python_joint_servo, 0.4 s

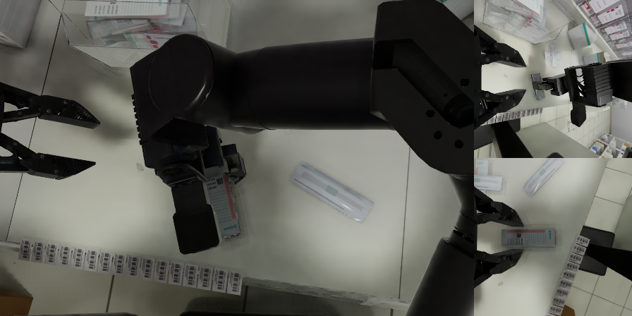R joints 67 -157 -60 -109 2 -23 63, 331 -17 34, 0 -1 -100, -26 97 -1, 49. L joints -76 82 -67 -132 58 34 -51, 347 125 170, 1 -74 -67, -100 0 -1, 49. Camera 155 -198 856, 24 17 -95, 5 -98 -17
right.servo_j([1.172, -2.747, -1.055, -1.906, 0.041, -0.399, 1.092])
right.gripper.move(0.049)
left.servo_j([-1.319, 1.434, -1.170, -2.305, 1.016, 0.585, -0.898])
left.gripper.move(0.049)

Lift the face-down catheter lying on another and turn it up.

right.servo_j([1.132, -2.702, -1.067, -1.772, 0.003, -0.567, 1.116])
right.gripper.move(0.050)
left.servo_j([-1.069, 1.353, -1.310, -2.171, 1.101, 0.001, -0.723])
left.gripper.move(0.050)
